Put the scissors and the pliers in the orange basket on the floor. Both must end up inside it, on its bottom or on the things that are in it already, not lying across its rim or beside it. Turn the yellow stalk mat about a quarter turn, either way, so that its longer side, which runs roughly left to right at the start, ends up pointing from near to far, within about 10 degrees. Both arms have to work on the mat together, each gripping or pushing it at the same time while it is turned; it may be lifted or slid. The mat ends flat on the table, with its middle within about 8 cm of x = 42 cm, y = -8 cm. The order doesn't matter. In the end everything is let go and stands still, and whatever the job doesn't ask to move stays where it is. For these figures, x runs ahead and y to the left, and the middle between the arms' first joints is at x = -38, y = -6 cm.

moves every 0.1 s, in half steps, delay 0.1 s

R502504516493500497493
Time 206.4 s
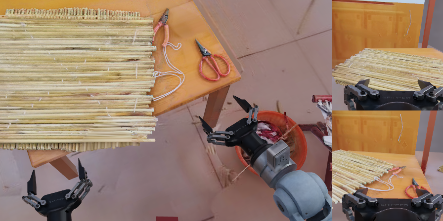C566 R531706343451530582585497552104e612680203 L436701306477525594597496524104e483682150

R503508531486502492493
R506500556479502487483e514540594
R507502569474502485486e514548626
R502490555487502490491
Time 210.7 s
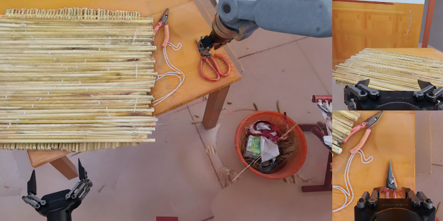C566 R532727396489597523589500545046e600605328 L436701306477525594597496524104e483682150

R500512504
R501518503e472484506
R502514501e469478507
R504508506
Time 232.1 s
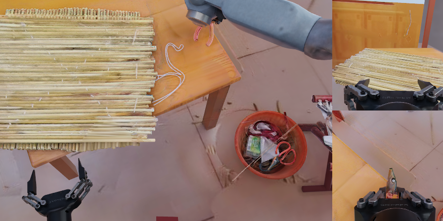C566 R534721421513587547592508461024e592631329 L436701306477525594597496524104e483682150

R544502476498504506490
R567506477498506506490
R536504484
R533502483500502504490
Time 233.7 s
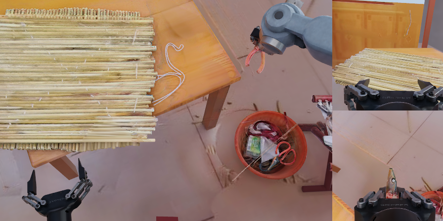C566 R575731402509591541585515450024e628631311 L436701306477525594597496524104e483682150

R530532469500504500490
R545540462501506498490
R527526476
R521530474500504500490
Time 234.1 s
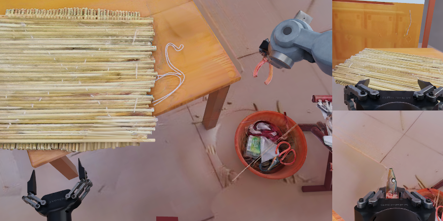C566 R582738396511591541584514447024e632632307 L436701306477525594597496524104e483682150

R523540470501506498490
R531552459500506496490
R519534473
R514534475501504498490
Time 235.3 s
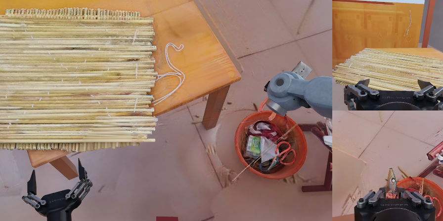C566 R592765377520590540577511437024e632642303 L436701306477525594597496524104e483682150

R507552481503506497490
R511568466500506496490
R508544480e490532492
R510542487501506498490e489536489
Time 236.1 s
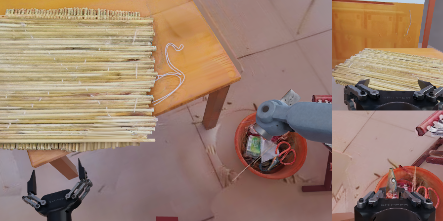C566 R594787368527588539572508431024e625656302 L436701306477525594597496524104e483682150

R509558495503506497490
R508572486501508496490
R510546491501506498490e479540483
R511542500501506496490e475540481
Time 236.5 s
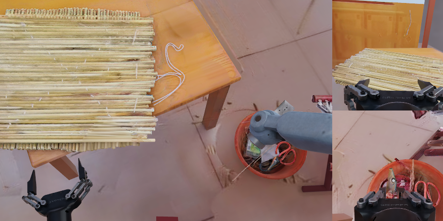C566 R594798365529588538570508429024e619664301 L436701306477525594597496524104e483682150

R507548503501506496490
R501552498501506498490
R508540501
R509530504501504498490
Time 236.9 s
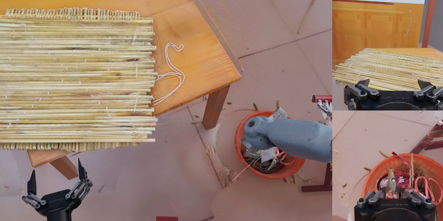C566 R595808364532587537567507426024e612672298 L436701306477525594597496524104e483682150

R505524504
R500520504501504498490
R504516506e483520489
R502514505e485518488
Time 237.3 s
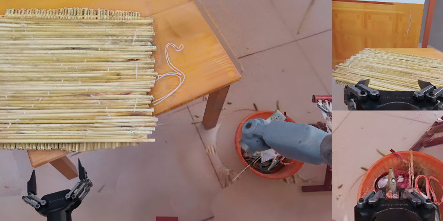C566 R595813365534587537566506425024e608676297 L436701306477525594597496524104e483682150

R504514501
R505514504
R500514504503502499490
R503508503
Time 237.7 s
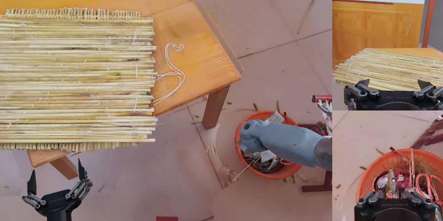C566 R595816365535586537565506424024e605678296 L436701306477525594597496524104e483682150

R501502503
R502498505
R502498507
R502498507
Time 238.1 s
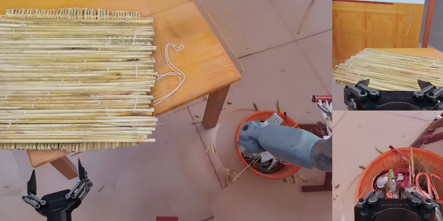C566 R595817364535586537565506424024e603679295 L436701306477525594597496524104e483682150

R500498506
R499498504
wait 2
R507514503
R514526503
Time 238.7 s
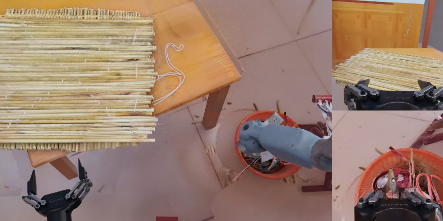C566 R596817365535586537565506424024e603680295 L436701306477525594597496524104e483682150

R515522500
R514520497
R507520498
R506520496
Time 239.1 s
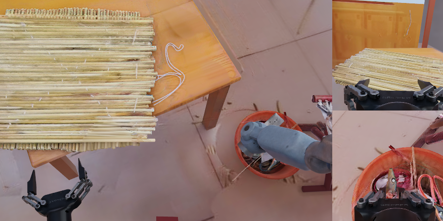C566 R597821366535586538565507424024e599682295 L436701306477525594597496524104e483682150

R508518497
R508514497
R506512496
R505514498
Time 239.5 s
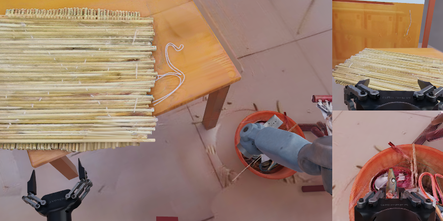C566 R597824366535586537565507424024e594684294 L436701306477525594597496524104e483682150

R503516497
R503508497498502499516
R506502496498502499516
R503500497499500502513
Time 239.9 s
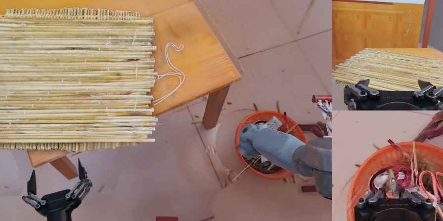C566 R597826366535586537565506424030e591685293 L436701306477525594597496524104e483682150

R501500498499500502505
hold
R498504495
R500502496
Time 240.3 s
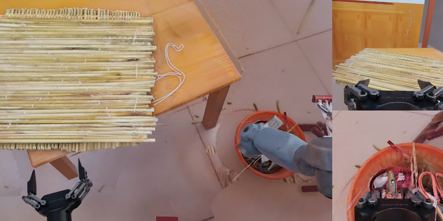C566 R598826366535586537565507424039e592685293 L436701306477525594597496524104e483682150

hold
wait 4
R503478499502496505500 L505502498500502506500
R505454498502490512500 L510502497501504513500
R500438496502488518500 L515508495500504517492e449482476
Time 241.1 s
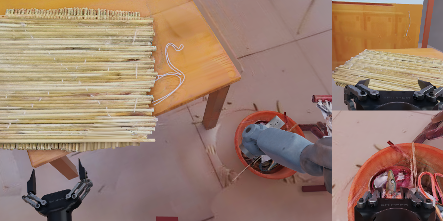C566 R599823366532587538566508425039e599682293 L437700306477524594597500524104e482682149

R482432491503486520500 L517510496500504517492e439480474
R472430489504484523500 L523510496499508519494
R480456492502490516500 L514510497498504510500
R474456490502490516500e553468480 L512510496498502510494
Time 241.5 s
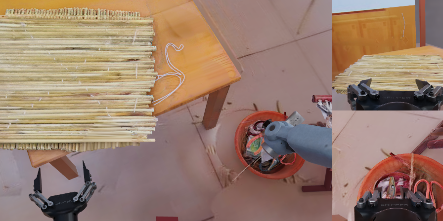C566 R600810365519589542570518431039e621670292 L439701305477521595597512520096e474678145

R461444484503486520500e562458475 L515506495500504517494e470488488
R472432484503486520500 L517510494499506519500e467486487
R477456489503490514500 L512508496499504513500
R465460486503490514500 L512508496500504511494
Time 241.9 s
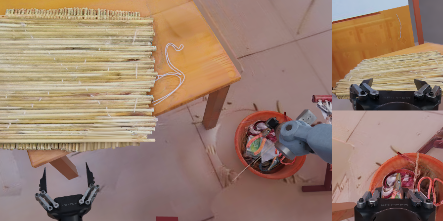C566 R596799363504589545573528437039e633661288 L442702305478518596596523518091e470677143

R454452480502488518500 L515508495500504517494
R454440482503486519500 L517510494499506519495
R467462487504490512500 L515508495499504513500
R461468480503490514500 L510508496499502513494
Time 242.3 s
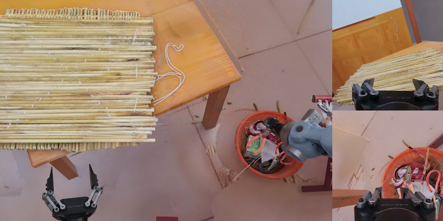C566 R589790360491588546574537444039e639653286 L444703304479515596593534515085e469676143

R451460478503488519500 L515506495500504517494
R447452477503486520500 L517508494499506519500
R461468484501492513500 L512508496500504511500
R460472482501492513500e512490485 L512508496500504511494
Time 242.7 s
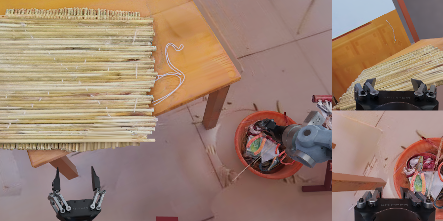C566 R580782355477585547573547450039e643648284 L447703303480513597589544513079e468675142

R446464479503488519500e513488484 L515508495500504517494
R443460475503486519500 L517510494499504519500
R461474484502490512500 L512508496499504513500
R459474484504490512506 L512506496499504513494
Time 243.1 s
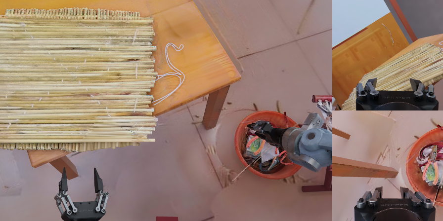C566 R571776351464581546571555456039e646645282 L450704303481510598583554511073e467674141

R448466479504488517506 L513506494500504517494
R438464473503486520500 L517508494499506519500
R459476484501492513500 L512508496499504513500
R461476484502492512500 L510508496500504511493
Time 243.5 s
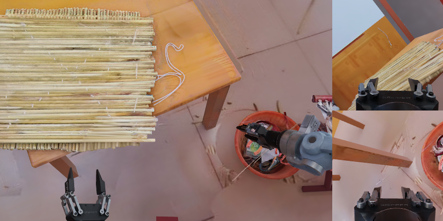C566 R561770347452576544567564463044e647644282 L452705302483508598576564508068e465673141

R447466481504488517500 L514510497500504517494
R439462476505486521500 L515512495499504519500
R461476484502492512500 L510510497499504513500
R462476487502492512500 L509510499499504513495
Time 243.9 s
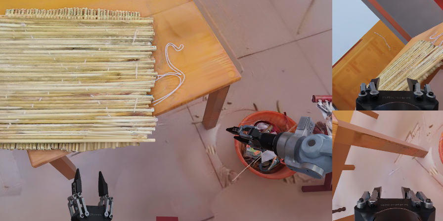C566 R551764343441569542562572469045e647643281 L455706301485506599569572506062e464673141

R446466485504488517500e500510489 L512512498502504518495
R438462482505486519500e500514489 L513514499501506520500
R458474486501490513500 L509512499499504513500
R459474488501490513505 L506512500499502513500
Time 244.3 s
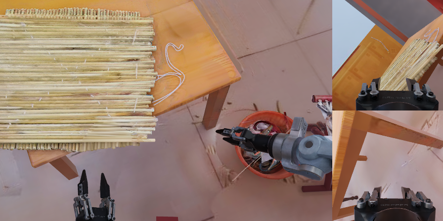C566 R541758340431561538556579476045e647645280 L457708301487504599560580504057e463673142

R445464491503488519505 L506520500500504517500
R436460492505488519500 L506526500501506520500
R461474500504492512500 L504518501501504513500
R460472499504488517500 L504524501500504517500
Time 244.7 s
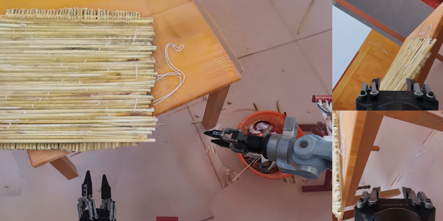C566 R532752337422553533549585481049e646647280 L458711301489503599551586503057e461674143

R449462499507482526500 L505532504500506526500
R464476503505490519500 L501528503500504517500
R467480506504490517500 L500528504500504517500
R450466502505482526500 L500532504500508526500
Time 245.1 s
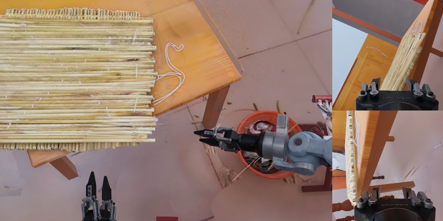C566 R522746335412539526537592488049e643652281 L459716302493501600538593502057e459676145

R464476505506488517500 L499528504499506519500
R468480511504490517500e478536500 L497528503499504519500
R455468504506484524500e468544505 L502528505501506524500
R466476510504490517500 L499528504500504517500
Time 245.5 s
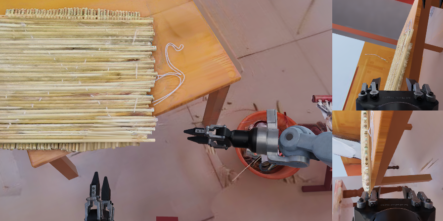C566 R513739334404523516523597494049e638659282 L459722302497500600522597501057e457678148

R475484514504492512505 L497522503499504514500
R471480508504490517505 L499518502500504515500
R471482508503492514500 L499518504501502513500
R479490509503494510500 L501516503500502511500
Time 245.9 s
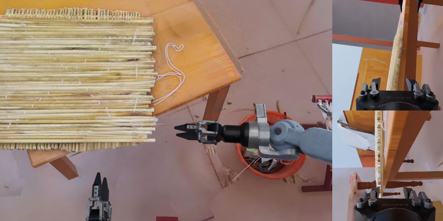C566 R507734335401511509511599497053e632665284 L459726303500500600511599500057e454679150

R484490507503494508500 L499512502499502508500
R485492505502494507500 L499508502500502506500
R487492506500496506500e484500524 L499508502502502507500
R487492506502496505500e483498526 L499508502502502507500
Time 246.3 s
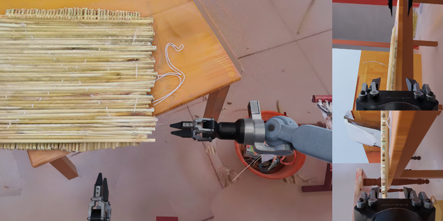C566 R503732336400505505505600499054e629668286 L459728303501500600505600500057e454680151

R488492504502494505500 L499510502500502506500
R488492504502496505500 L499508502500502506500
R492496503 L500504500
hold
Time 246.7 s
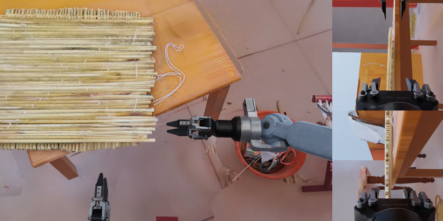C566 R501731336400502503502600500054e626668289 L459730304502500600501600500057e453681152

Re496496511
Re496496511
hold
hold
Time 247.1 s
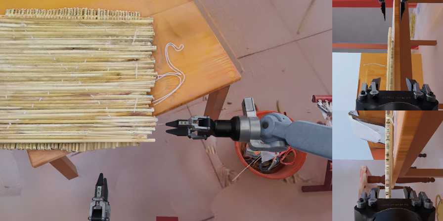C566 R500731336400501502501600500054e625668290 L459730304503500600501600500057e453681152

hold
hold
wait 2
R470500501
R441500502
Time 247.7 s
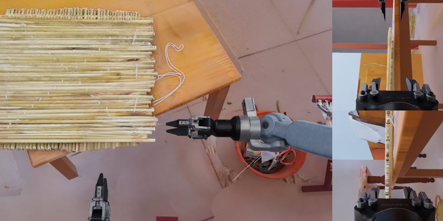C566 R500731337400502503502600500054e625668291 L459730304503500600501600500057e453681152

R442496499
R444498499
R435500502
R440496500
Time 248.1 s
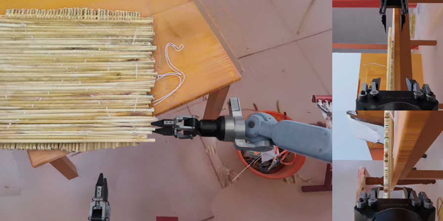C566 R488731337400502503502600500054e619672292 L459730304503500600501600500057e453681152

R452498502
R455502504e467508517
R469498503499500502460e479504515
R490500498500498500460
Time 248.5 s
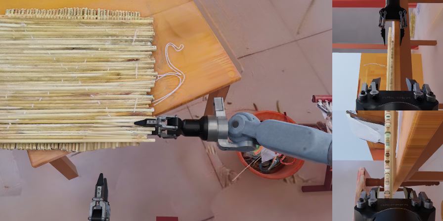C566 R478730337400501503501600500048e614674294 L459730304503500600501600500057e453681152

R503504499500500500460
R501502498500500500476
R501506498501500498479
R501506498501500498479
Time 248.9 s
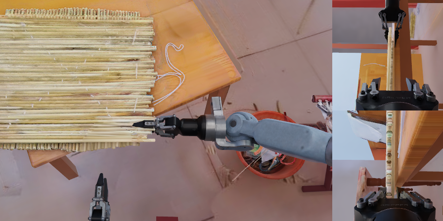C566 R477730337400500503500600500022e613674295 L459730304503500600501600500057e453681152

R501506498501500498479
R502492494497500497490
R504478489496500494490
R516468470496500494490
R525464454495502496490
R528476440
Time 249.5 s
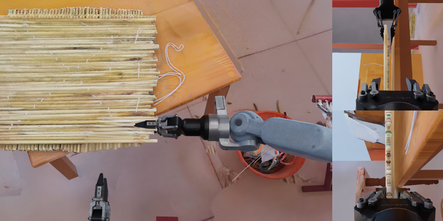C566 R480726335400505504505600498022e619671294 L459730304503500600501600500057e453681152

R525488437497502501490
R517494453
R511504461499500502490
R510510470501502503490
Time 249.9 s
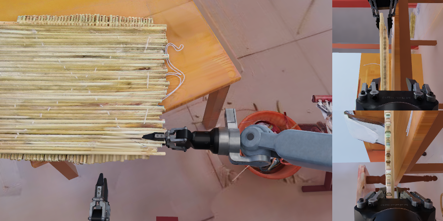C566 R485724326400505506505600498022e626667290 L459730304503500600501600500057e453681152

R512514470
R510512474
R507508481499500502490
R503512486
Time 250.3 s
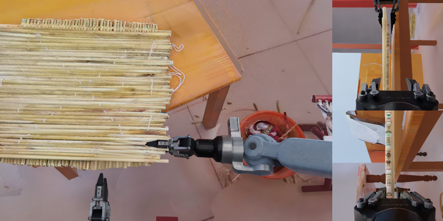C566 R487727322400504507504600499022e627668288 L459730304503500600501600500057e453681152

R499514491501498503490
R500516494
R500516494501500503490
R500516494
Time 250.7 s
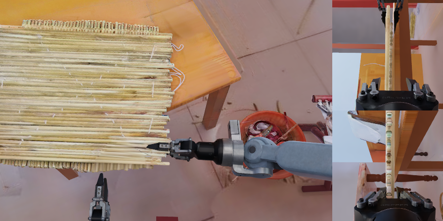C566 R488729321400502507502600500022e626669287 L459730304503500600501600500057e453681152

R498512493
R500508496
R500506496
R500506496
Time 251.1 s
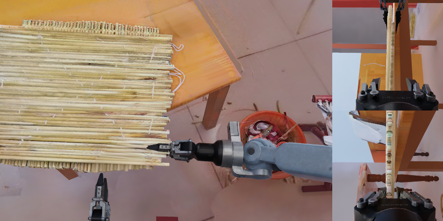C566 R487730321400501507501600500022e626670287 L459730304503500600501600500057e453681152

R500506496
R500506496
R500506496
R500506496
R500506496
R500506496
R500506496
R500506496
R500506496
R501506496
R503506497 L496500531500496500500
R503506499 L495500561
R504506500 L498496555502496501500
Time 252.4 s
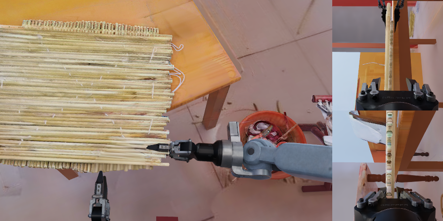C566 R487730321400501507501600500022e625670287 L458730307501500600500600500057e453682154

R504506500 L497498546500496500500
R503504499 L499504545498496499500
R503504499 L499498545501496498500
R503504499 L499500534
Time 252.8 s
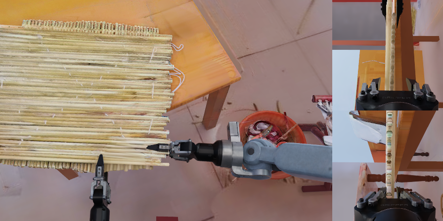C566 R487730321400501507501600500022e625670287 L458730317499500600500600500057e455688161

R503504499 L499502523500498500500
R503504499 L498500521
R503504499 L501500520500498500500
R503504499 L500500517
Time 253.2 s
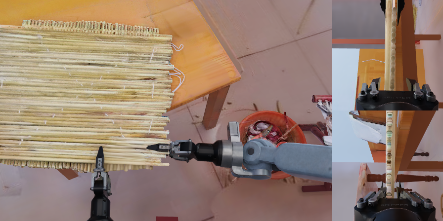C566 R487730321400501507501600500022e625670287 L457730322497500600500600500057e456690165

R503504499 L500502515
R503504499 L500502515500498500500
R503504499 L502500516
R503504499 L502502512
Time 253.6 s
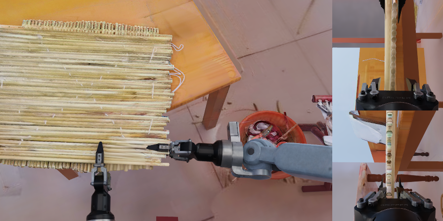C566 R487730321400501507501600500022e625670287 L457730325496499600499600501057e457692168

R503504499 L500502504499498497460
R503504499 L502502501499498497460
R503504499 L502500501500500500460
R503504499 L502502501500500500474
